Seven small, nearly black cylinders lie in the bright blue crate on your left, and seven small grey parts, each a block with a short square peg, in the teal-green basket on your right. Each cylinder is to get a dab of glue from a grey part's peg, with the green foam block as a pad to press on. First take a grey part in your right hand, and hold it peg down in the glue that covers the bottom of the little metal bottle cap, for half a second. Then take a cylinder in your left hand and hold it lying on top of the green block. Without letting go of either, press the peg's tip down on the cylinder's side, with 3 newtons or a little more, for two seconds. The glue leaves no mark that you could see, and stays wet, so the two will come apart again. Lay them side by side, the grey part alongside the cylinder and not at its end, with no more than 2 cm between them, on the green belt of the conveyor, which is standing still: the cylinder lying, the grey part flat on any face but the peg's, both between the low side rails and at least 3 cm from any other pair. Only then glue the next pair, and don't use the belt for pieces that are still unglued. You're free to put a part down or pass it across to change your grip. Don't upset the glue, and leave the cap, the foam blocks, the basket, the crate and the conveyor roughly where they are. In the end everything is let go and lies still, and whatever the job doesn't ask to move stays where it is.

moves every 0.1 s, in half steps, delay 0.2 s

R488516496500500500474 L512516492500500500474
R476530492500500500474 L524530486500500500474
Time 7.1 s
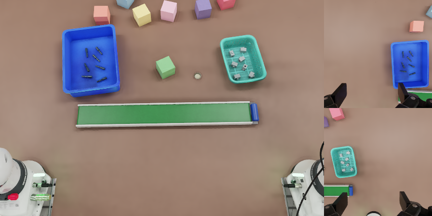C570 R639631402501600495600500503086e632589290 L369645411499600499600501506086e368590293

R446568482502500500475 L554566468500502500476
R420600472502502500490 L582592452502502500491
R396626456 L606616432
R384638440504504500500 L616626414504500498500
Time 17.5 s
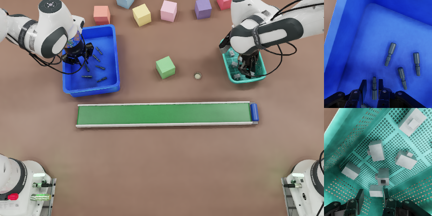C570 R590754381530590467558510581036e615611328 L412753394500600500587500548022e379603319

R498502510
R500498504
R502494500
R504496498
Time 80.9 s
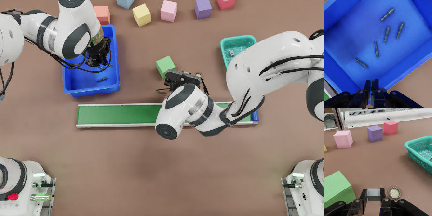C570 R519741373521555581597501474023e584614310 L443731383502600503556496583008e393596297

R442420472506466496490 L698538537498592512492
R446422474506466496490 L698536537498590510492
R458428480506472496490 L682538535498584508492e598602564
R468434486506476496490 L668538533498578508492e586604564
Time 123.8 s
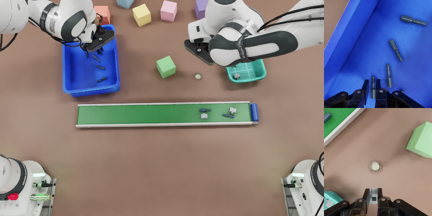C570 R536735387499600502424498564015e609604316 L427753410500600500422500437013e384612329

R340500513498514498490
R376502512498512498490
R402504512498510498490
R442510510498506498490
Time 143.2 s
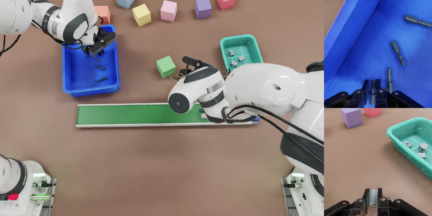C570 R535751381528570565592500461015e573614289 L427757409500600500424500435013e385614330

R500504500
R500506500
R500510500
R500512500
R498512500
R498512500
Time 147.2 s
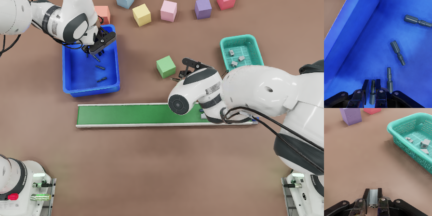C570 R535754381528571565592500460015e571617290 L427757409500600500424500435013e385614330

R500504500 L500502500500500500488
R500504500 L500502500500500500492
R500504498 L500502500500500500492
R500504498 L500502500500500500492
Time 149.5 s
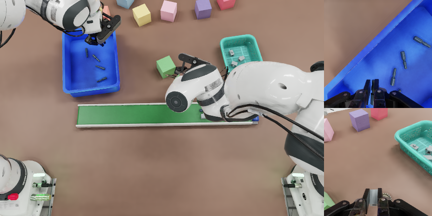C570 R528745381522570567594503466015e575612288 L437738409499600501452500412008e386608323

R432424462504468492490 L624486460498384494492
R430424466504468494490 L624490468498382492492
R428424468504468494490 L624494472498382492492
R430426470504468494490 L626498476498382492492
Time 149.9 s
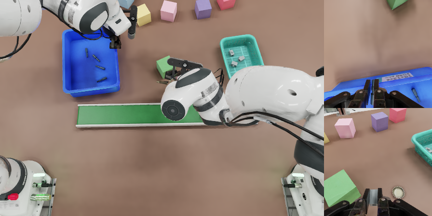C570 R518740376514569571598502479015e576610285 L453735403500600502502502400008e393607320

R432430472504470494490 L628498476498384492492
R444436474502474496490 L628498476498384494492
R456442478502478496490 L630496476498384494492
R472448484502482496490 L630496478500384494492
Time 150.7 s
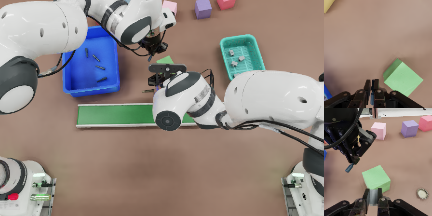C570 R501731371498567574600502500015e578609283 L491736394499600505597502474008e414616315

R502462492500496496490 L552526498498460496492
R504466496500496496490 L530528502498478496492e522530508
R504470498 L518524504498488496492
R506482504 L516516502498494494492
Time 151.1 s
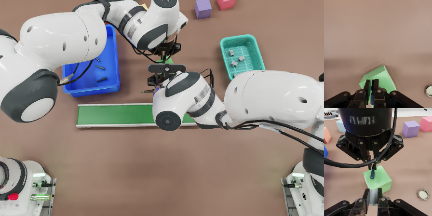C570 R500731371498567574600502501015e578608283 L498740393498600506600502499008e420622314

R508494512 L516510502498496494492
R508500516 L518506500498498494492
R508506520 L516506500500498494492
R506510518 L516508498500498494492
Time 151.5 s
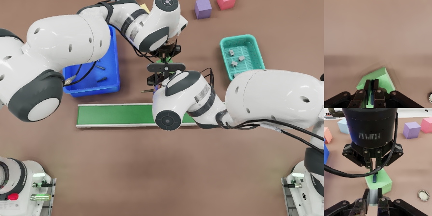C570 R500730371498567574600502501015e578608283 L498744393497600505600503502008e421624315

R502512514 L516510498500498494492
R500510510 L516510498500498494492
R498508510 L516510498500500494492
R496504510 L516510498500500494492
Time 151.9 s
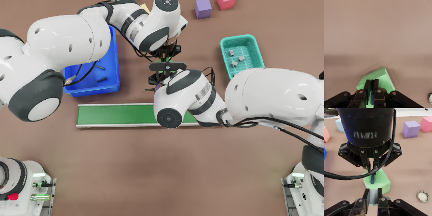C570 R501732372498567574600501502015e578609284 L498744393497600505600503503008e421624315

R494500510 L516510498500500494492
R494496510 L516510498500500494492
R494494510 L514510498500500494492
R494494510 L514510498500500494492
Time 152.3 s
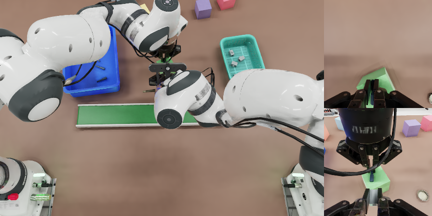C570 R501733372498568574600500502015e577609284 L498744393497600505600503503008e421624315

R496494510 L514510498500500494492
R496496510 L514510498500500494492
R498498508 L514510498500500494492
R500498506 L514510498500500494492
L514510498500500494492
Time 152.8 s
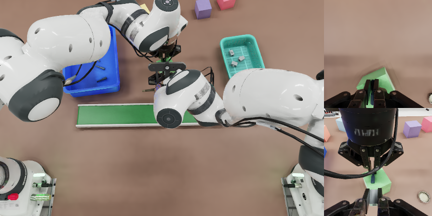C570 R501733373498567574600500502015e577610284 L498744393497600505600503503008e421624315

L514510498500500494492
L514510498500500494492
L514510498500500494492
L514510498500500494492
R500502504 L514510498500500494492
R498502508 L512510498500500494492
R496506520 L510510498500500494492
R494510532 L508510498500500494492
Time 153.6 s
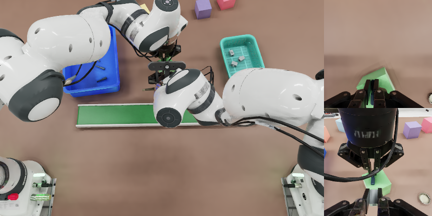C570 R501733374498567574600500502015e576610284 L498744393497600505600503503008e421624315

R492516542 L506510500500500494492
R490518548 L504510500500500494492
R490518548 L504510500500500494492
R488518544 L504510500500500494492
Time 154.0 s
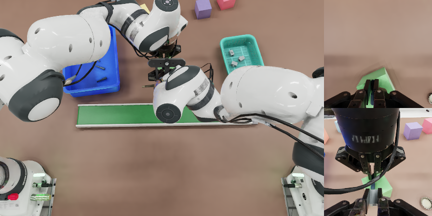C570 R500734378498567574600501502015e575611286 L498744393497600505600503503008e421624315

R490516534 L504510498500500494492
R490514526 L504510498500500494492
R492512516 L504510498500500494492
R494512510 L504510498500500494492
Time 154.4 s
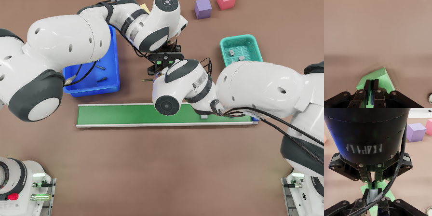C570 R500736385498566575600500502015e572615289 L498744393497600506600503503008e421624315

R496508504 L504510498500500494492
R496506502 L504510498500500494492
R498504500 L504510498500500494492
L504510498500500494492
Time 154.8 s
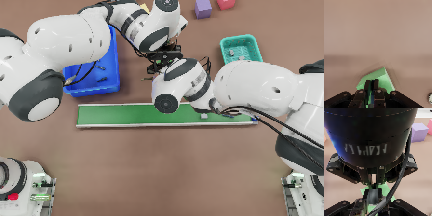C570 R499737386498566575600500502015e571616289 L498744393497600506600503503008e421624315

L504510498500500494492
L504510498500500494492
L504510498500500494492
L504510498500500494492
L504510498500500494492
L504510498498500494492
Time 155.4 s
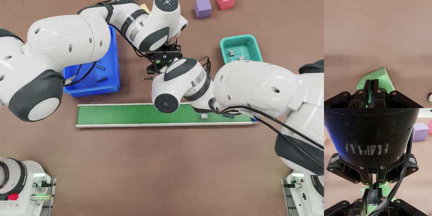C570 R499737386498567575600500503015e571617290 L498744393497600506600503503008e421624315

L504510498498500494492
L504510498498500494492
L504508498500500494492
R498502498 L504508498500500494492
R498504498 L504508498500500494492
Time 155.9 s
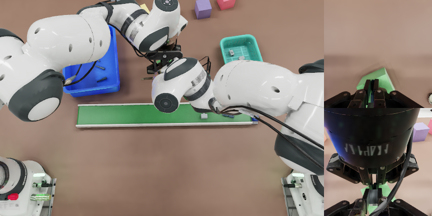C570 R499738386498567574600500503015e571617290 L498744393497600506600503503008e421624315

R498506500 L504508498500500494492
R498508500 L504508498
R498510500 L504510498
R498510500 L504510498
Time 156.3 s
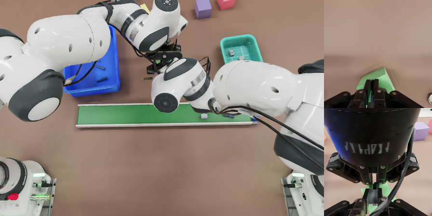C570 R499738386498567574600500503015e571617290 L498744393497600506600503503008e421624315

R498508500 L504510498
R498508500 L504510498
R498504500 L504510498
L504508498
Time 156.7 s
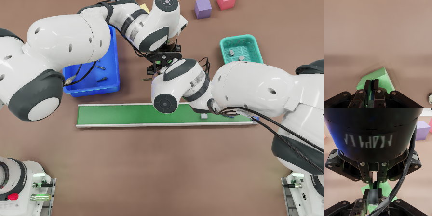C570 R499739386498567574600500503015e570618290 L498744393497600506600503503008e421624315

L504508498
L504508498
L504508498
R502504500 L504508498
R502504500 L504508498
R502504500 L504508498
R502504500 L504508498
R502504498 L504508498
R502504498 L504508498
R502504498 L504508498
L504508498
L504508498
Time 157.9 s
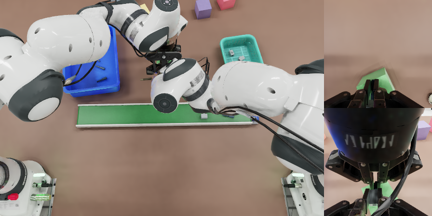C570 R498739386498567574600500502015e570618290 L498744393497600506600503503008e421624315

L504508498
R502504498 L504508498
R502504498 L504508498
R502506498 L504508498
R502508498 L504508498
R502508498 L504508498
R502508498 L504508498
R502508498 L504508498
R502508498 L504508498
R502508498 L504508498
R502508498 L504508498
R502508498 L504508498
R502508498 L504508498
R502508498 L504508498
R502508498 L504508498
R502508498 L504508498
R502508498 L504508498
R502508498 L504508498
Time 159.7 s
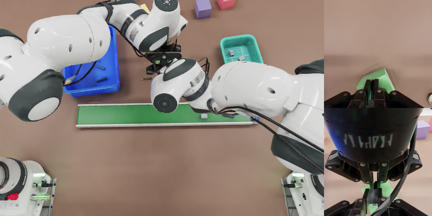C570 R498739387498567574600501502015e570618290 L498744393497600506600503503008e421624315

R502508498 L504508498
R502508498 L504508498
R502508498 L504508498
R502508498 L504508498
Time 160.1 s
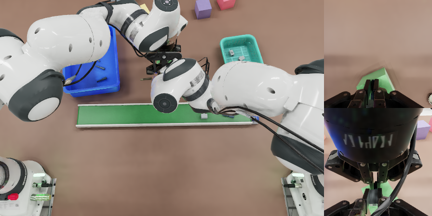C570 R498739387498567574600501502015e570618290 L498744393497600506600503503008e421624315

R502508498 L504508498
R502508498 L504508498
R502508498 L504508498
R502508498 L504508498
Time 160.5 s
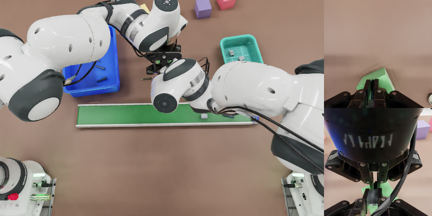C570 R498739387498567574600501502015e570618290 L498744393497600506600503503008e421624315

R502508498 L504508498
R502508498 L504508498
R502508498 L504508498
R502508498 L504508498
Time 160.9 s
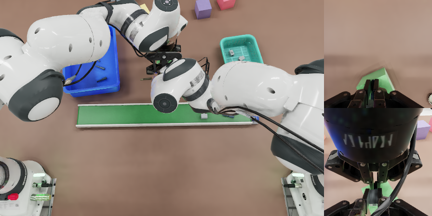C570 R498739387498567574600501502015e570618290 L498744393497600506600503503008e421624315

R502508498 L504508498
R502508498 L504508498
R502508498 L504508498
R502508498 L504508498
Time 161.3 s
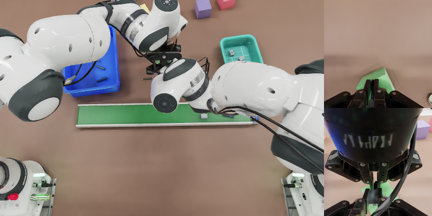C570 R498739387498567574600501502015e570618290 L498744393497600506600503503008e421624315

R502508498 L504508498
R502508498 L504508498
R502508498 L504508498
R502508498 L504508498
R502508498 L504508496
R502508498 L504508496
R502508498 L504508496
R502508498 L504508496
R502508498 L504508496
R502508498 L504508496
R502496498 L504508496
R502484498 L504508496
R502466494 L504508496
R502448492 L504508496
R502438478 L502494498
R504428464 L502482498
R510422444498502496490 L502462498
R520420426496504494490 L500442498
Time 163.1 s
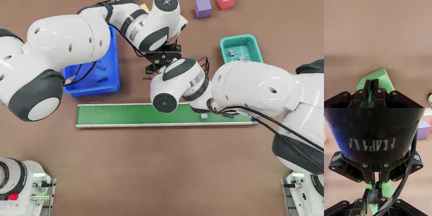C570 R497737386497567574600502502015e571617289 L498744393497600506600502503008e421624315

R532432416484514494490 L500430508
R540444416472524494490 L498420514
R550462422456538498490 L494424522
R554476430444546502490 L492432530
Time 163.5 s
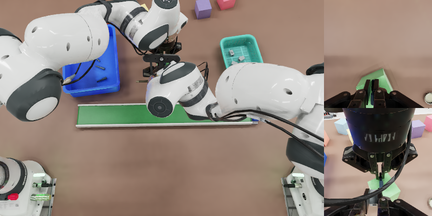C570 R497732376502571570600503494015e575612288 L499740395499600507600501504008e420623315

R558486436436554512490 L494448524
R554488442434560518490 L496462514
R550488442434562526490 L498474504496504498492
R546488438436562532490 L500480496496504498492
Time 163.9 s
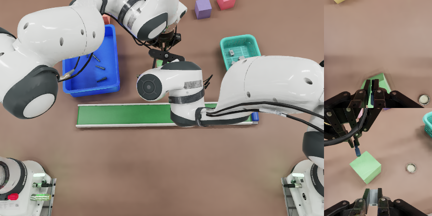C570 R504734366515590541593502463015e580608291 L498733400499600507600501505008e419622316

R546488432440562538490 L502482494496506498492
R550490426442562544490 L502482494496506498492
R550488422450560550490 L502482494496506498492
R550486424456558552490 L502482494
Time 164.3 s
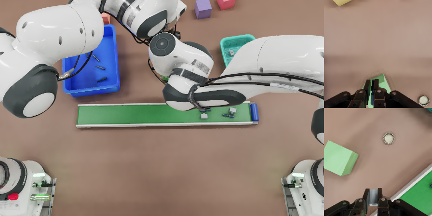C570 R508738359505600505572500431015e586606297 L498733400499600507600501505008e419622316

R550484430466550550490 L502484494
R550480434474546548490 L500488494
R546478440482538542490 L498492494
R542476446488534538490 L498494494
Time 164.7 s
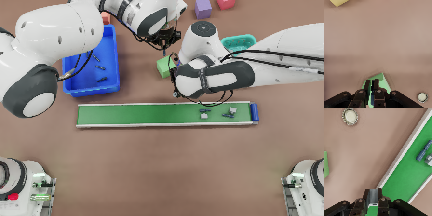C570 R512741351476596485546498411015e594602300 L499732400500600505600500503008e419622316

R538476452492530536490 L496498496
R534474458494526534490 L496500496
R532474462498524532490 L496502496
R530474466500524532490 L498502494
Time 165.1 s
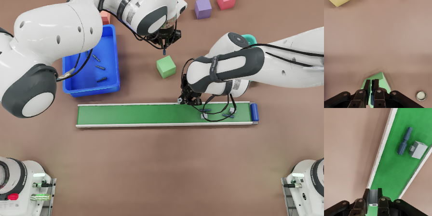C570 R516742345458589485528497404015e598599300 L499731400500600505600500503008e418622316

R528474466502524532490 L498502496
R526474468502522534490
R524478470504520530490
R522482472504518530490
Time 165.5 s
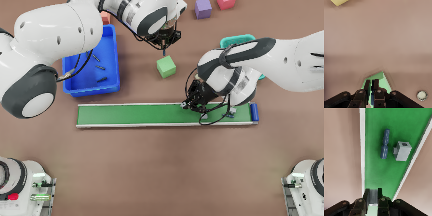C570 R519744341441580492510497401015e601598300 L498731399500600505600500503008e419622316

R516488478506510524490 L500502502
R514496482506504518490 L502506500
R508498490508498512490 L502510500
R504500494508496508490 L504514502
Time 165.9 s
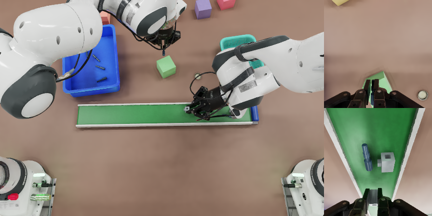C570 R522746338433574497500496400015e601598301 L498731399500600505600500503008e418621316

R500496498506496506490 L504510502
R498494498506496506490 L506508504
R498488500506496506490 L508506506
R496486502508496508490 L508506506
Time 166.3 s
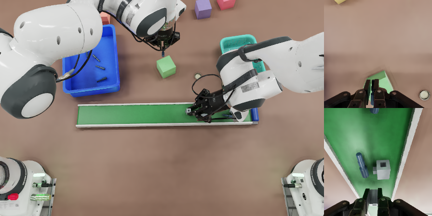C570 R523748336432573498499496400015e601599301 L497732398499600504600501503008e418621316

R496486502508496508490 L508506506
R496486502508494506490 L508506506
R500488502506496504490 L508506506
R502490500 L506506504
